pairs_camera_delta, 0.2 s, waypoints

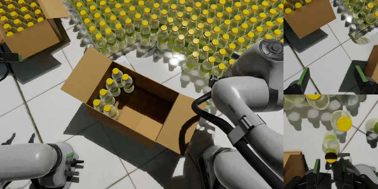R 322 -9 749, 3 29 96, 88 44 -16, 45. L -470 -125 630, 6 -17 98, 100 -3 -6, 90. Camera 925, -3 -28 -96

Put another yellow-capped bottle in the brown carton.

R: position x=+2 y=+3 z=+2 rotation rx=-0.2 ry=+0.0 rz=-0.3 grip=+1
